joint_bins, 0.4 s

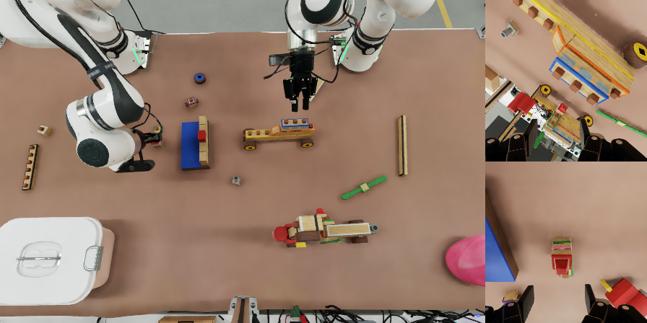R joints -5 25 26 -113 0 106 18, 420 -335 109, -54 -3 -84, 7 -100 -1, 63. L joints -60 -11 6 -153 86 139 16, 375 203 217, 77 3 -64, -42 78 -46, 52. Camera 830 28 933, -35 -2 -94, 0 100 -2

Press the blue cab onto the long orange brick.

128 128 128 128 128 128 128 182 128 125 142 136 58 143 161 147
